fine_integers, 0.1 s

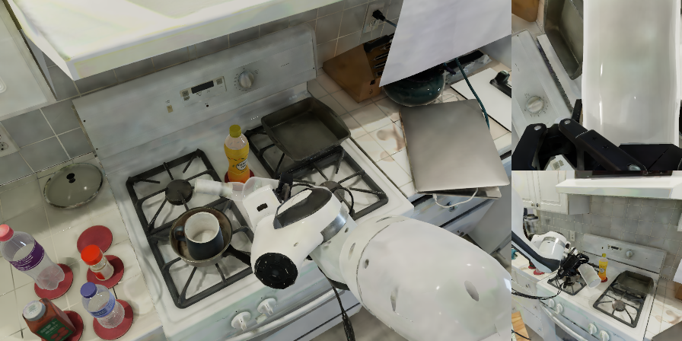R 499 107 184, 77 -23 -59, -51 32 -80, 81. Camera -4 260 959, 60 -11 -79, -18 -98 0
49868,10743,18373,-12618,20029,-9002,8112

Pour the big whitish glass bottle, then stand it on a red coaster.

49774,11788,21101,-13787,18859,-10915,4074
